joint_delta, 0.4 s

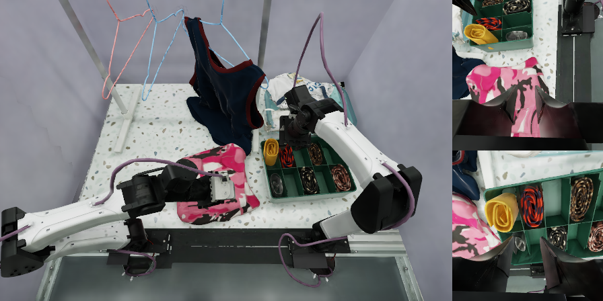R joints 20 88 78 -61 8 21, 295 -210 164, 34 -2 -94, -4 -100 1, 45. L joints -66 55 43 -19 12 19, 111 13 202, 17 -85 -50, -98 -9 -17, 30. Camera -107 12 854, 48 0 -87, 0 -100 0

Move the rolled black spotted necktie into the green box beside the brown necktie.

R376429404496431316499 L500500500500500500499
